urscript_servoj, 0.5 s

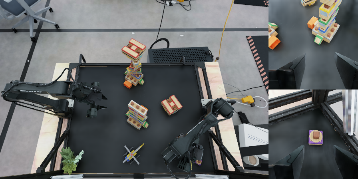R joints 41 115 73 -67 -41 -120, -277 -311 52, -35 -61 -72, -89 46 4, 46. L joints -1 53 47 -39 -1 -1, -4 180 190, -1 -70 -71, -100 1 0, 45. Camera -295 17 1010, 41 0 -91, 0 -100 0
servoj([0.7223, 2.0035, 1.2819, -1.1659, -0.7232, -2.0879]) # right
rq_move(109) # right
servoj([-0.0142, 0.9256, 0.8131, -0.6833, -0.0132, -0.0094]) # left
rq_move(110) # left

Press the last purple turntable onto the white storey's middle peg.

servoj([0.7249, 2.0226, 1.2777, -1.1941, -0.8083, -2.0757]) # right
rq_move(108) # right
rq_move(108) # left
